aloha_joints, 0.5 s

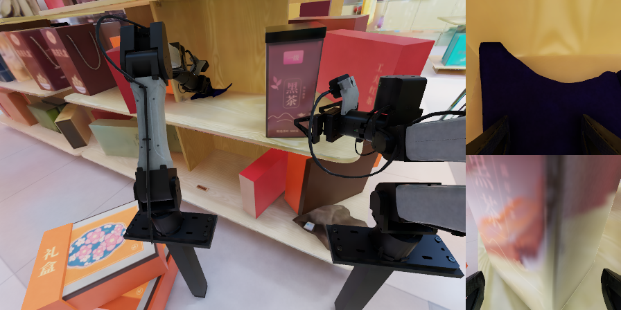R joints 4 44 8 24 -41 -8, 252 -101 66, 69 71 -16, 72 -70 -1, 98. L joints 13 129 106 -21 26 23, 598 292 25, 72 -28 -63, -36 -93 1, 60. Camera -256 -3 319, 78 19 -59, 17 -98 -9
[0.223, 2.258, 1.851, -0.372, 0.455, 0.395, 0.61, 0.069, 0.774, 0.141, 0.421, -0.720, -0.137, 1.00]

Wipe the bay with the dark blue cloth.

[0.337, 2.065, 1.522, -0.344, 0.533, 0.554, 0.61, 0.069, 0.774, 0.141, 0.421, -0.720, -0.137, 1.00]
